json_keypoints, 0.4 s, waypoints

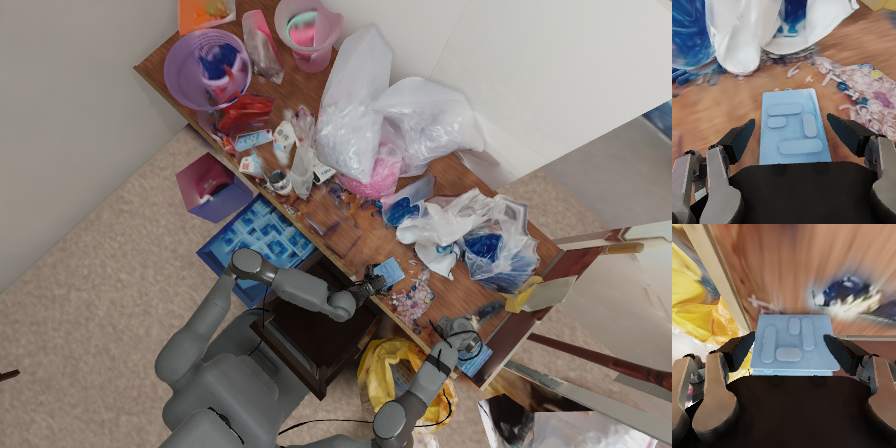R 648 -484 62, 1 -49 -87, 100 1 1, 94. L 653 -86 34, 68 -18 -71, -26 -97 0, 93. Camera 504 63 1436, 11 10 -99, 70 -71 1
{"right": {"points": [646.5, -424.7, 166.7, 590.7, -484.7, 62.1, 704.9, -483.3, 62.7]}, "left": {"points": [571.4, -64.6, 119.1, 638.6, -141.0, 33.9, 667.8, -31.6, 34.1]}}

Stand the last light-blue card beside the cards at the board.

{"right": {"points": [642.6, -326.9, 187.3, 590.7, -327.4, 64.9, 704.6, -336.6, 70.1]}, "left": {"points": [547.1, 42.1, 164.0, 616.6, -35.6, 81.5, 645.8, 75.0, 81.2]}}
